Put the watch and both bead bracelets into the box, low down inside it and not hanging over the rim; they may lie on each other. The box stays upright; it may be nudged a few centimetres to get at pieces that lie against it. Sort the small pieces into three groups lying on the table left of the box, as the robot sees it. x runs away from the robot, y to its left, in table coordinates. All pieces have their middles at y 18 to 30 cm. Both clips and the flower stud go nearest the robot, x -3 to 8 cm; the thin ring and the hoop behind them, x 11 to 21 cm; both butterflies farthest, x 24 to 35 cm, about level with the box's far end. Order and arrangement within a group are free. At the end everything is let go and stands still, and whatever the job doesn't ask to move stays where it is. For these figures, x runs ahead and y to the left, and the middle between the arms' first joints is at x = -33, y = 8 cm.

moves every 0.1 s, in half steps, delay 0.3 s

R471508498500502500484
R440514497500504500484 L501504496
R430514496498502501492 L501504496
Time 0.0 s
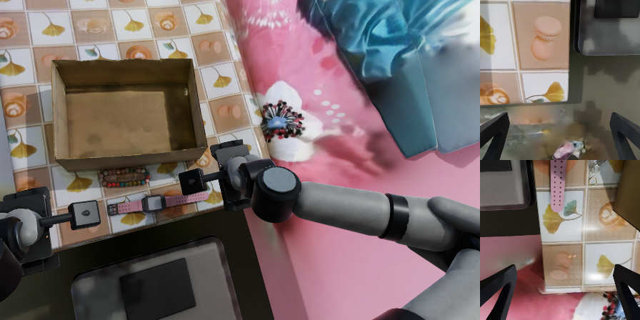C568 R542666285500600503473497596090e608581250 L457669255502600496528495404090e417581193

R431518494498504501485 L501502496
R430518496498506501484e442536549 L501502498
R433518493497502503491e444528542
R433512495499502502500
R431514501500506500500
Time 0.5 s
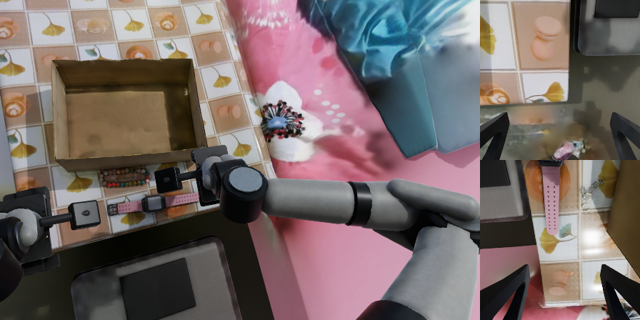C568 R528670284500600502478499597055e599589259 L457669255502600496528495404090e417581193

R431514494
R429514494499502502500
R428514497499504502500
R432514497
R455506510
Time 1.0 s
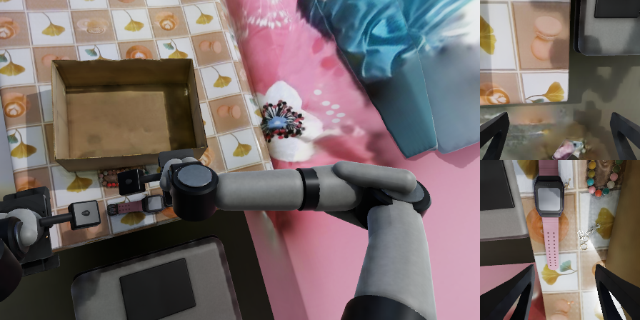C568 R513674283501600500480500598056e585597267 L457669255502600496528495404090e417581193

R481500528
R493498539e488476507
R491494539e485472508
R489494538
R487496536
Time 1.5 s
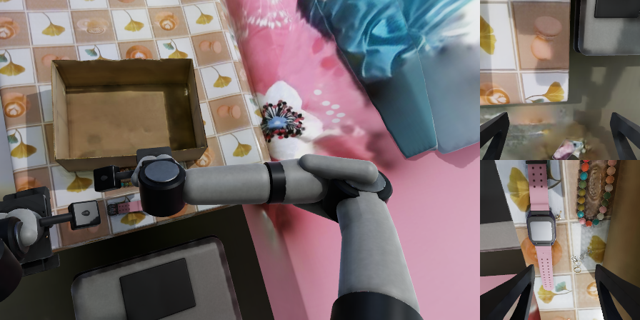C568 R505677285501600499481502598056e577601270 L457669255502600496528495404090e417581193

R489498530
R491496524
R493496523
R495496517
R493496517
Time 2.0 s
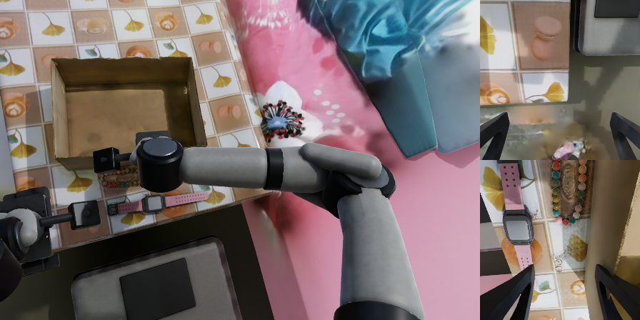C568 R503676293501600499481501598056e574597271 L457669255502600496528495404090e417581193

R493496517e489486503
R494496519e489484503
R494492519
R494498515
R495500511
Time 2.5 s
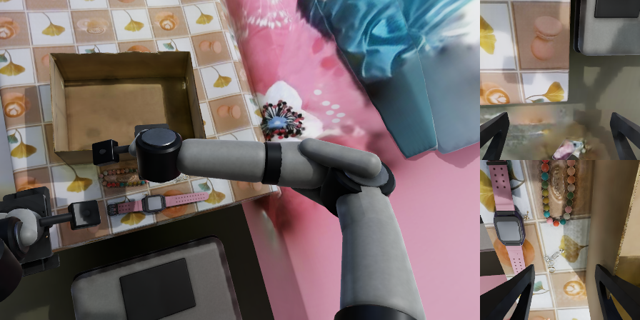C568 R503676297500600499482501598056e573595272 L457669255502600496528495404090e417581193

R496500507
hold
hold
hold
R502508471
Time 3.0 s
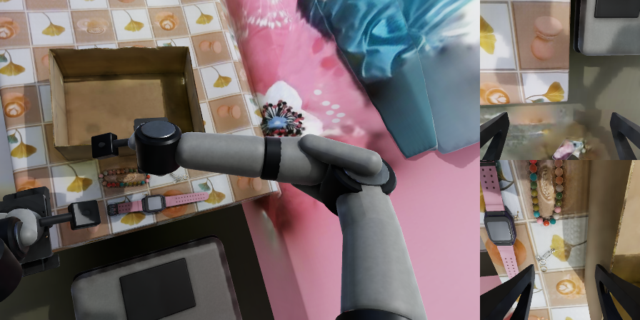C568 R502676299500600500482500598056e572594272 L457669255502600496528495404090e417581193

R506516443
R507522433500496500500
R513528433
R514526439
R509524440498498501500
R508518459e506512495
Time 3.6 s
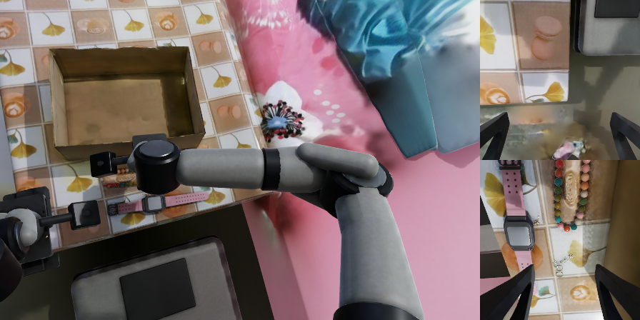C568 R503679289500600501480499598056e574598271 L457669255502600496528495404090e417581193

R507520477e501508498
R503522488
R501524490
R502524486
R501520490
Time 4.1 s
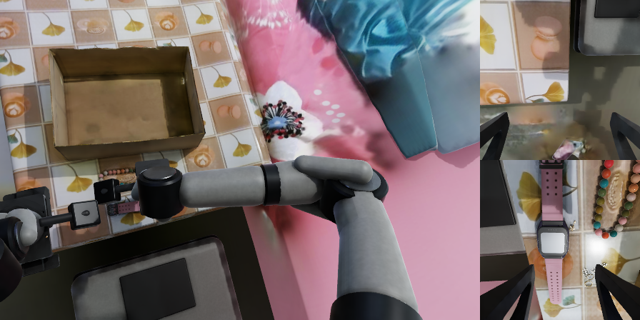C568 R504683279500600500479500598056e576603270 L457669255502600496528495404090e417581193

R499514496
R501514496e493496502
R501512498e493492502
R501508496
R498506499
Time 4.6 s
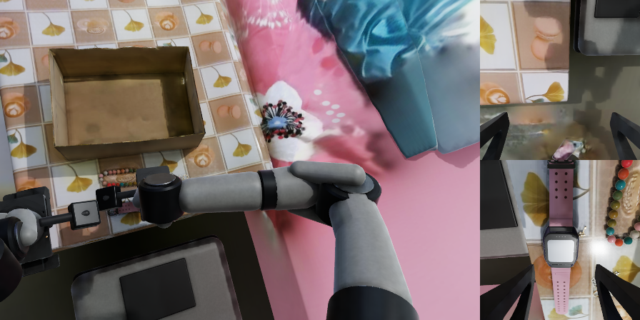C568 R505688277500600499479501598056e576606269 L457669255502600496528495404090e417581193

R498506499
R499506498
hold
hold
hold
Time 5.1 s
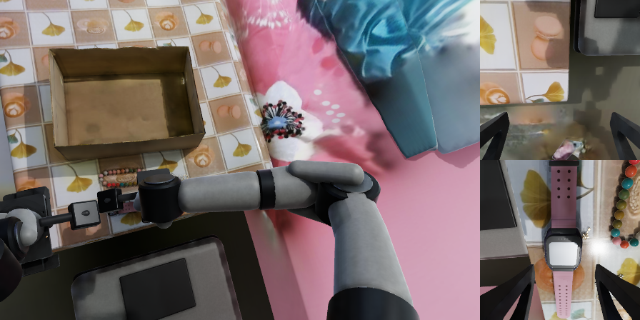C568 R505690276500600499479501598056e575606269 L457669255502600496528495404090e417581193

hold
hold
hold
hold
R500504500500498500500
R500508500
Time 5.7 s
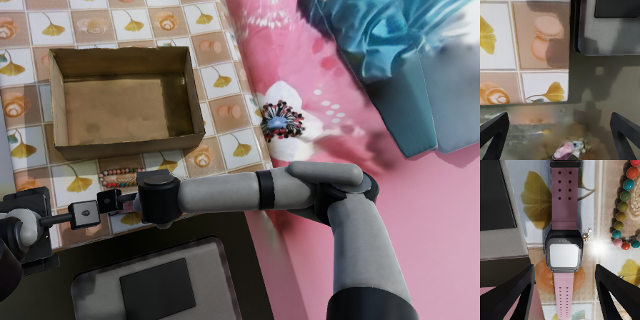C568 R505690276500600500479500598056e575606269 L457669255502600496528495404090e417581193

R499510502
R498508501502498499500
R498510499
R498512499
R499510504e493492502
R499510502e493488504
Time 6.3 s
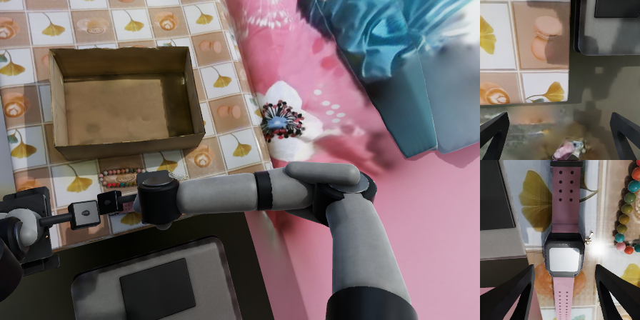C568 R505692275501600500478500597056e574607269 L457669255502600496528495404090e417581193

R500508500
R496506505
R500510500
R500510500
R501512498
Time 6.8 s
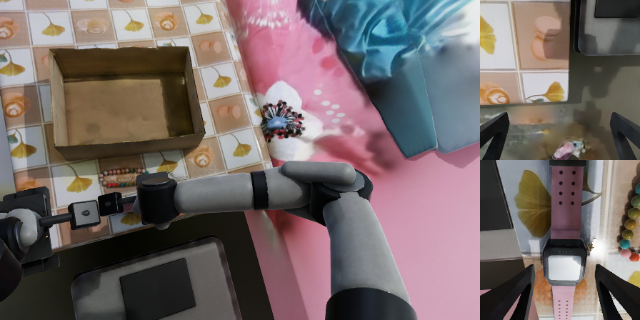C568 R505695276501600501478499598056e573607269 L457669255502600496528495404090e417581193

R498510499
R498508501e493492502
R498510501e493492502
R499504502
R498502506
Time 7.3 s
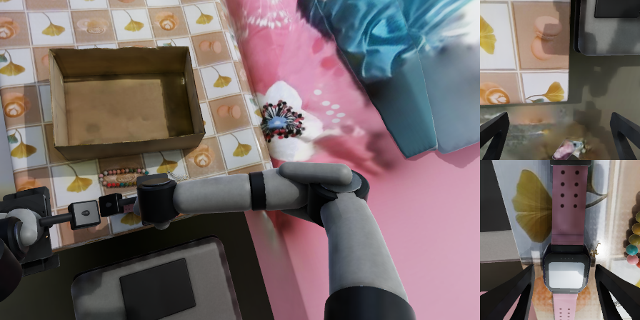C568 R505698275501600501478500597056e573607269 L457669255502600496528495404090e417581193

R499508504
R500500500
R500500500
R500498500
R500496500
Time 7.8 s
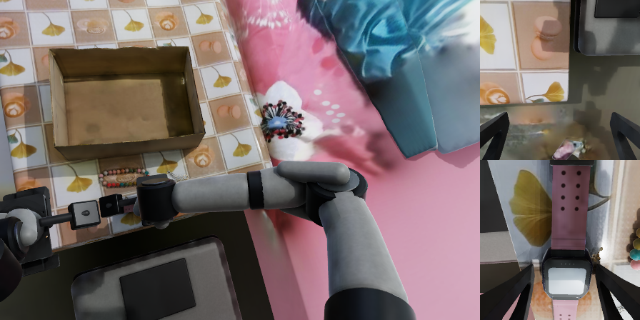C568 R505699275501600500478500598057e572607270 L457669255502600496528495404090e417581193

R500494500
R502496501
R500494500
R500492500
R500492500500500500495
R500494500500500500495
R500496500500500500490
R500496500500500500490
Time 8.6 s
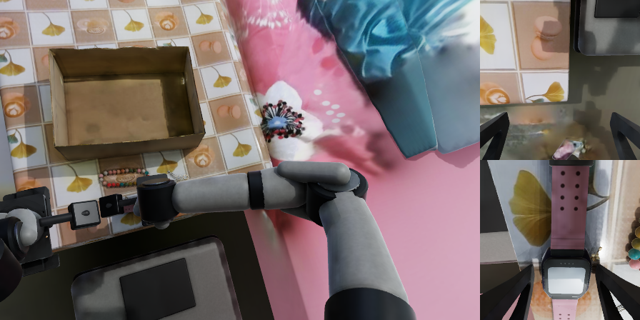C568 R505699275501600501478500597054e572607270 L457669255502600496528495404090e417581193

R500496500500500500490
R500496500500500500490
R500496500498500499490
R500498500498500499495
R501500498500500500495
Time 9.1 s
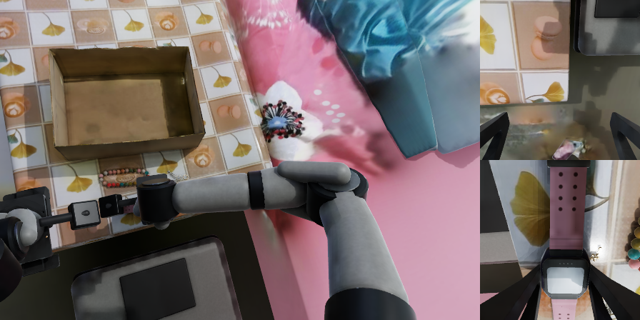C568 R505698275500600501477499597041e572607270 L457669255502600496528495404090e417581193

R501502498498500499495
R501500498498500499505
hold
hold
hold
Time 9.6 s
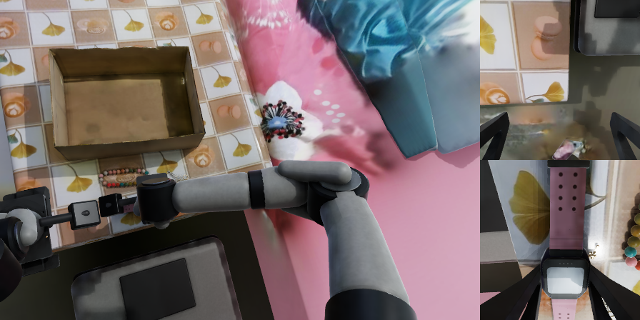C568 R505698275501600500477500597040e572606270 L457669255502600496528495404090e417581193

R500490500
R500476500
R495434511
R491400522
R476382551
R474390565
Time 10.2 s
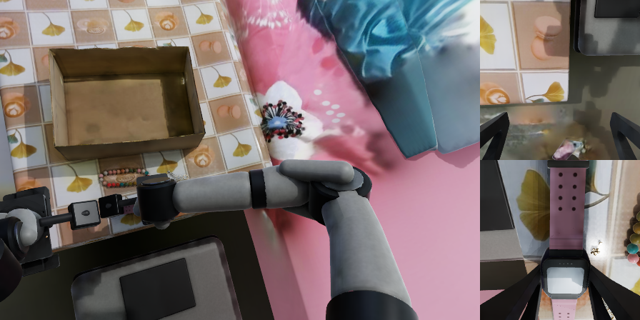C568 R506694274502600498477502597040e572602270 L457669255502600496528495404090e417581193

R470402573
R466408582
R462430579
R465452575505500504500
R469466568
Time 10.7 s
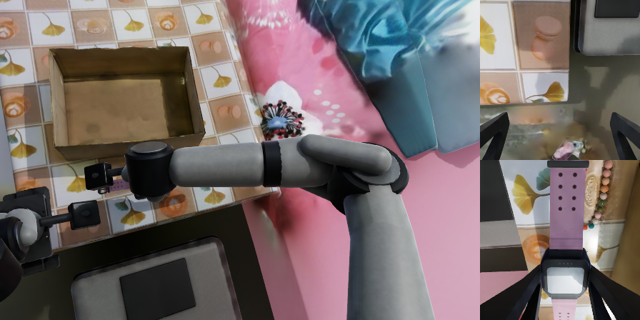C568 R500669288502600497478503598040e569585272 L457669255502600496528495404090e417581193

R480478546e474476496
R476488551e467486499
R472498560
R473506571
R480504546
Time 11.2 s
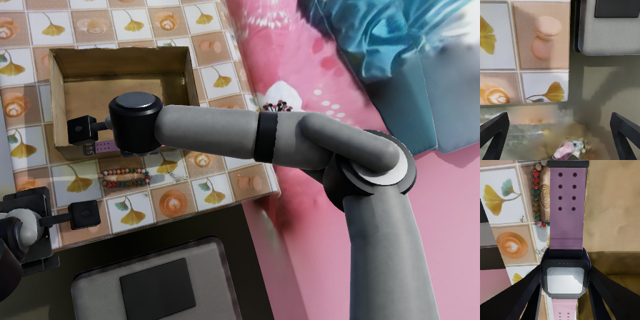C568 R493660303499600499479500598040e561577271 L457669255502600496528495404090e417581193

R483528530
R480550532
R481564542
R486540525
R487544509
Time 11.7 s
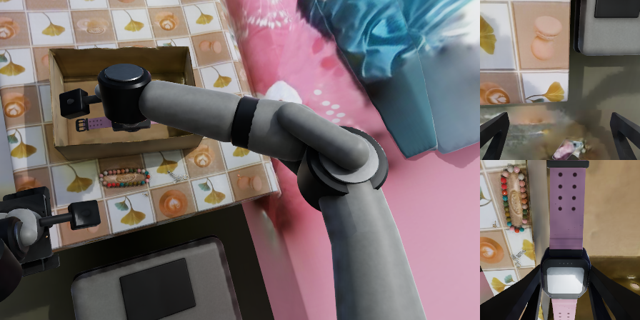C568 R489666315501600500479500598040e553579272 L457669255502600496528495404090e417581193

R489558507
R493576508
R498556508
R496546505
R494540507
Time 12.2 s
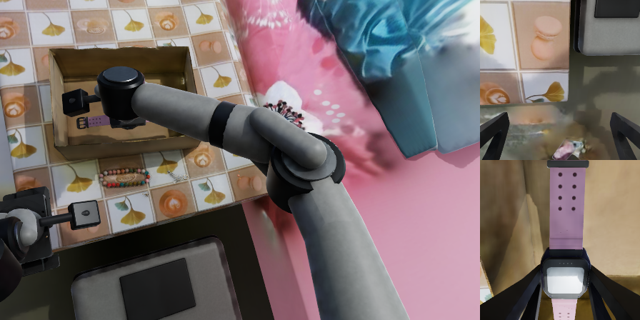C568 R487680319501600499479501598040e547588273 L457669255502600496528495404090e417581193

R496544505
R498538501
R496528505
R496520507
R496516507
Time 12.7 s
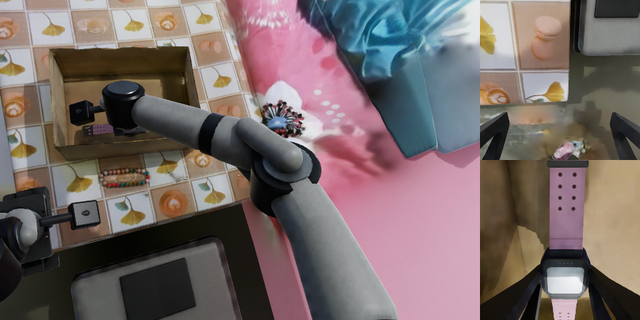C568 R487690319501600498479502598040e545596272 L457669255502600496528495404090e417581193

R496514505
R496510507
R498510508
R498510508
R496510507
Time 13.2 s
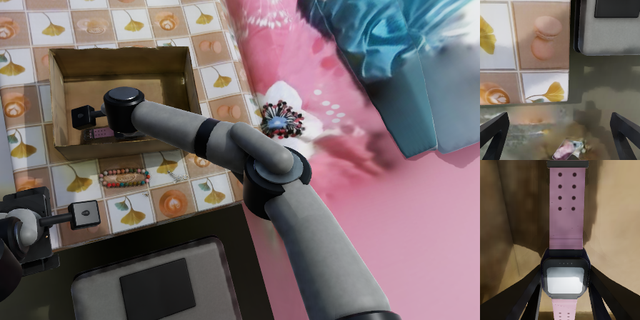C568 R487694319501600498478502598040e543599272 L457669255502600496528495404090e417581193

R496508507
R496504507504500501514
R498502506504500501513
R498500506504500501509
R498500506
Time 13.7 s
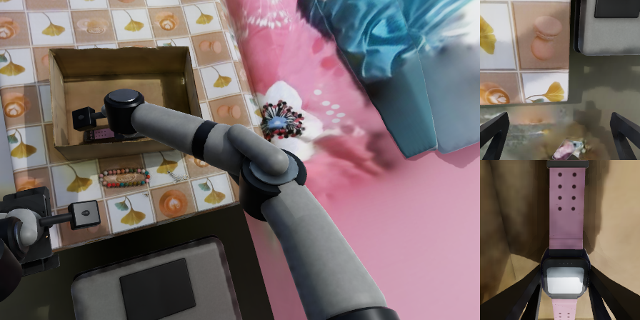C568 R487696319501600498478502598043e543600271 L457669255502600496528495404090e417581193

R498500506
R498500506
R501500504
hold
hold
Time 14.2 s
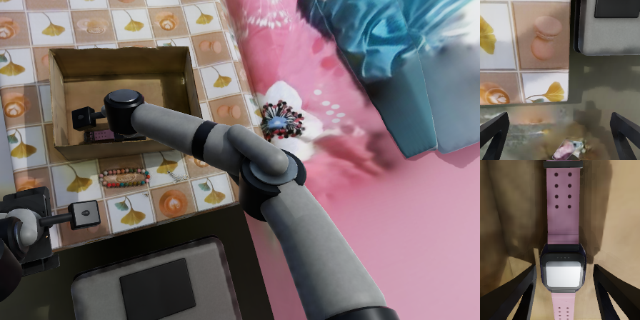C568 R487696319500600499479501598052e543600271 L457669255502600496528495404090e417581193

hold
R500488500
R500476500
R500432500
R502394501
R513372500
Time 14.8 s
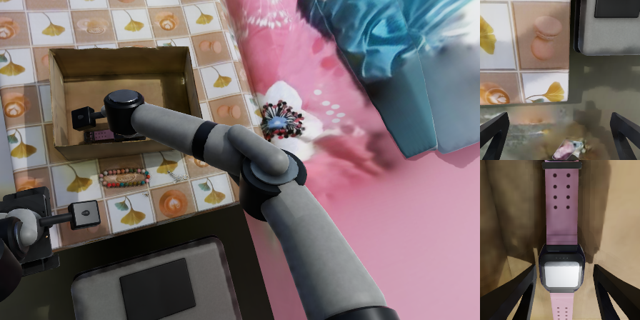C568 R486695320500600500478499597052e544597272 L457669255502600496528495404090e417581193

R526376495
R547406489499492498500
R560428488499482498500
R563456483497470497495
R561470483497464497495
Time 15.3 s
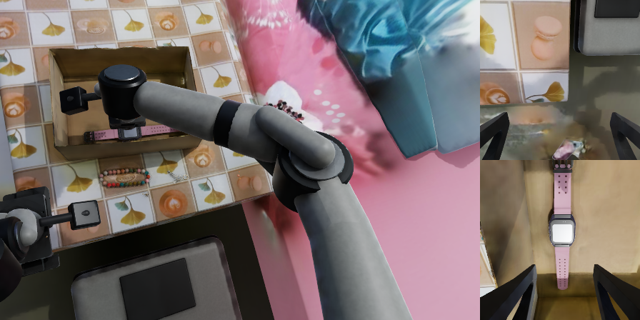C568 R488668319498600502476498597052e553583272 L457669255502600496528495404090e417581193

R559480482499462498493
R561484483501462498500
R564492481499462498495
R564496481499460498500
R564498481499460496500
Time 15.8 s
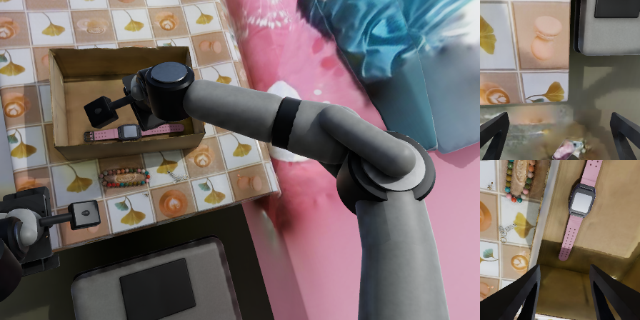C568 R501661315498600501447498585043e567571269 L457669255502600496528495404090e417581193

R564498479499462496500
R562500481499462498495e552492478
R562502481499462498495e550496477
R565510477497462497494
R561510478499462498500
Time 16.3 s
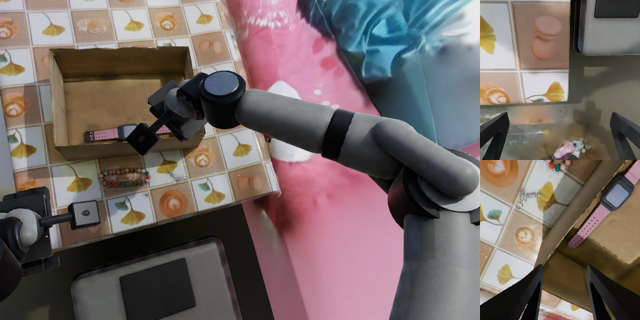C568 R514660311498600501420498560038e579566263 L457669255502600496528495404090e417581193

R561514478499460498495
R558514480499460498500
R555516483501462498500
R558522486501462498500
R558526486499462498500
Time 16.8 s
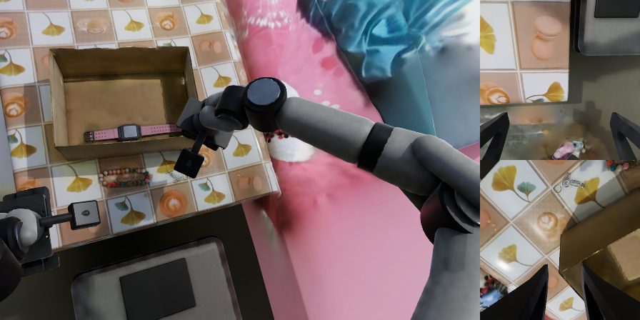C568 R527662305499600500404499528028e588566259 L457669255502600496528495404090e417581193

R556528487498464499500
R558540482498470499500
R564548481499476498500
R546536484499486498500
R542538485
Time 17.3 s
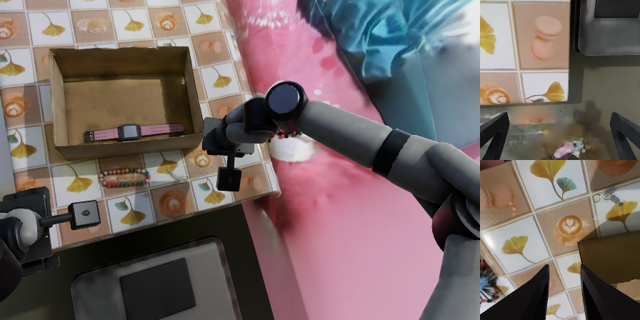C568 R539668303498600501400499495028e592567257 L457669255502600496528495404090e417581193

R546546486
R554558480
R543546481
R529538494
R519534499
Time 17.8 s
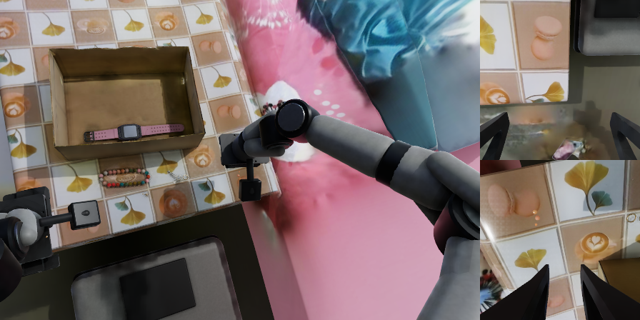C568 R550679299499600500401499487028e595570256 L457669255502600496528495404090e417581193

R520536497
R515532492
R512526495
R510522495
R509518497
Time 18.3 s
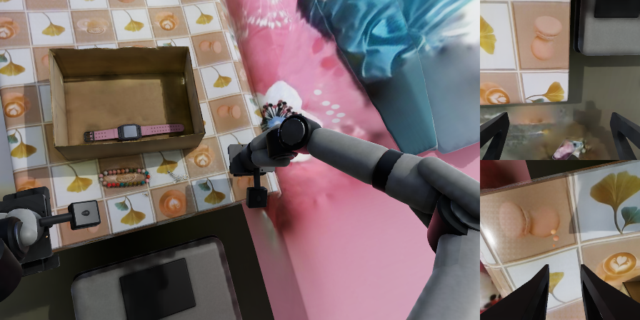C568 R555686298499600501401499488028e596574256 L457669255502600496528495404090e417581193

R509516497
R509514497
R509514497
R509514497
R509512497
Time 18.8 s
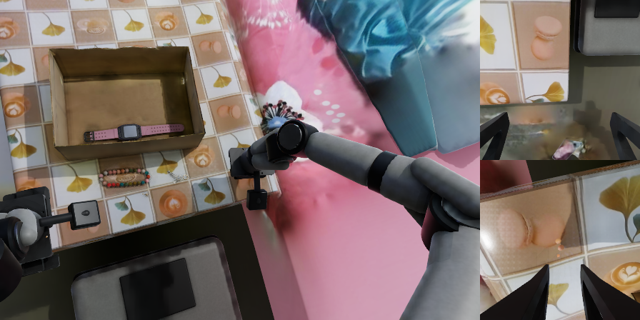C568 R556690298499600500401499488028e596576257 L457669255502600496528495404090e417581193

R507508498
R504504499
R504504499
R505504497
R504504499
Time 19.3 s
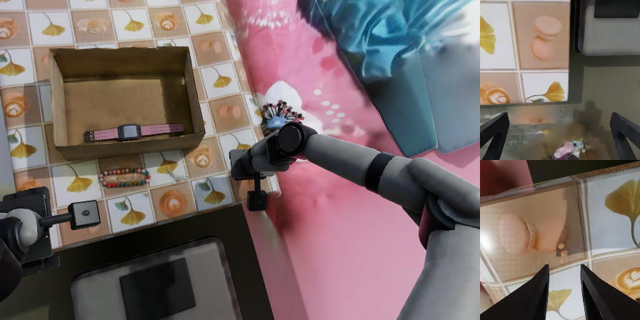C568 R557692297499600500401499489028e596577257 L457669255502600496528495404090e417581193

R502502499
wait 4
R501508496500492500495
R500516492498486499495
R501520490498486499500
R501516488498488499500
R502514492498494499500
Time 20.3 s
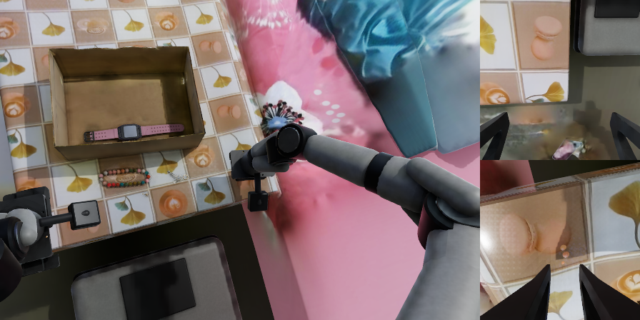C568 R557693297500600501401500484023e596577258 L457669255502600496528495404090e417581193

R501512496
R501512496
R501512498
R502510501
R499506502500500500495
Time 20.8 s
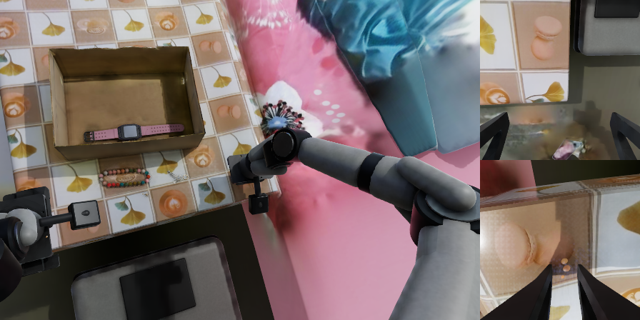C568 R558697296500600500402500480023e595579259 L457669255502600496528495404090e417581193

R499502502499500502495
R499500502500500500492
R502500501500500500493
R501500502500500500494
R500500500500500500495
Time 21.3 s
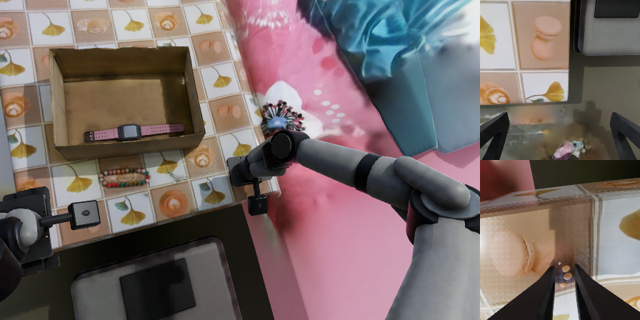C568 R558698295500600499402499479016e594580259 L457669255502600496528495404090e417581193

R502502501500500500495
R502500501500500500495
R501500498500500500495
R499498504497500512495
R497494510493498523506
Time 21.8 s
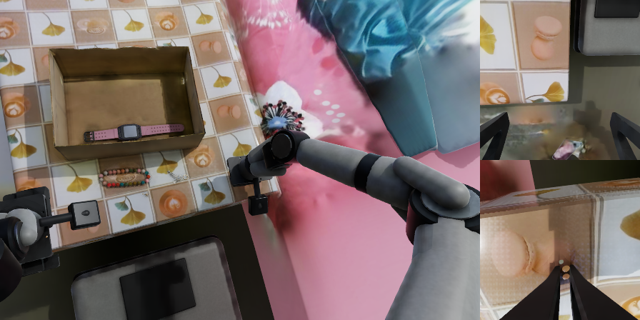C568 R558698295500600499402500479008e594581259 L457669255502600496528495404090e417581193

R499492510492500527500
R502492509492500527500
R497496503494500519500
R494502498497502510500
R474502490
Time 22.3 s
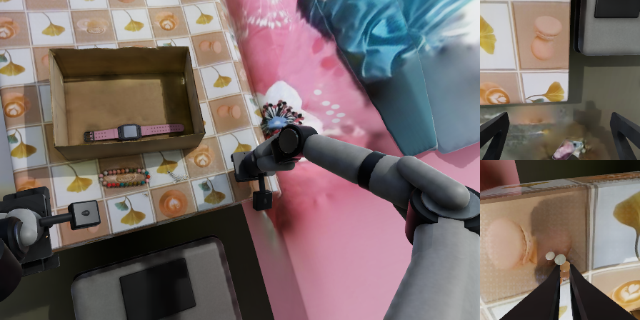C568 R557696298482598495404482478008e595581259 L457669255502600496528495404090e417581193

R458500486498500506500
R444500484498500506500
R442500483496500505500
R446500484496500505500
R446500484
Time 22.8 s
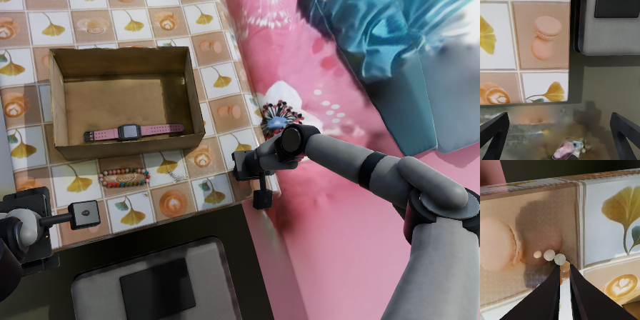C568 R552697296478597494405477479008e595583260 L457669255502600496528495404090e417581193

R444498484498500506500
R444496486498500506500
R465498492
R469498493
R469498493499500504500
